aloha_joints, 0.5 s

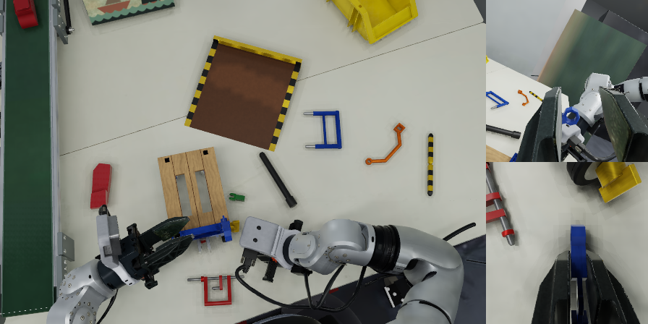R joints -39 -45 41 -30 76 69 -24, 229 -47 12, 32 44 -84, 81 -59 0, 10. L joints -41 72 -49 -5 -102 2 -61, 259 61 202, 13 -95 28, -87 3 50, 29. Camera 78 37 947, 32 -11 -94, -33 -94 0
[-0.711, 1.260, -0.856, -0.084, -1.777, 0.030, -1.073, 0.35, -0.673, -0.780, 0.720, -0.516, 1.329, 1.198, -0.424, 0.12]

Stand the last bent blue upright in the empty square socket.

[-0.711, 1.260, -0.856, -0.084, -1.777, 0.030, -1.073, 0.36, -0.771, -0.796, 0.610, -0.543, 1.688, 1.308, -0.655, 0.00]
